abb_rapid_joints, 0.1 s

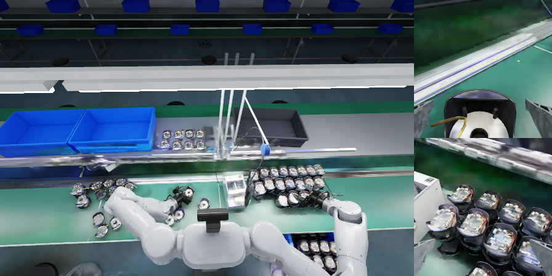R joints -4 41 -3 -99 60 9 62, 256 -502 295, 72 38 -57, 49 -87 4, 82. L joints 6 -39 64 -106 -71 -41 24, 384 130 35, 69 -59 -42, -64 -76 1, 82. Camera -112 36 1226, 63 -3 -77, -4 -100 1
T_ROB_R: MoveAbsJ [-3.6,41.1,-3.1,-99.2,59.9,9.0,62.0], vmax, fine, tool0;
T_ROB_R: g_MoveTo 82.2;
T_ROB_L: MoveAbsJ [5.9,-39.1,64.4,-105.5,-71.0,-40.8,24.3], vmax, fine, tool0;
T_ROB_L: g_MoveTo 81.9;

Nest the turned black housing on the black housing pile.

T_ROB_L: MoveAbsJ [5.0,-38.4,64.7,-106.3,-70.8,-40.4,24.2], vmax, fine, tool0;
T_ROB_L: g_MoveTo 82.6;
